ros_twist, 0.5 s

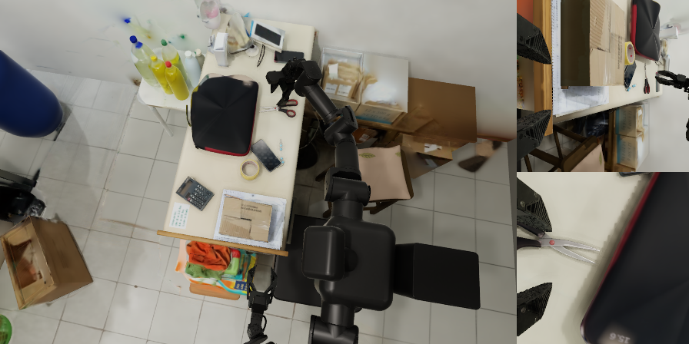R 312 -736 61, 33 17 -93, 51 -86 2, 69. L 238 73 106, 0 -88 -47, -100 0 0, 62. Camera 272 34 1415, 4 -27 -96, -99 -16 0

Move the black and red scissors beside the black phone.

right_twist: {linear: {x: -0.054, y: 0.025, z: -0.052}, angular: {x: 0.14, y: -0.25, z: -0.54}}
right_gripper: {position: 0.052}
left_twist: {linear: {x: 0.000, y: 0.000, z: 0.000}, angular: {x: 0.00, y: 0.00, z: 0.00}}
left_gripper: {position: 0.062}
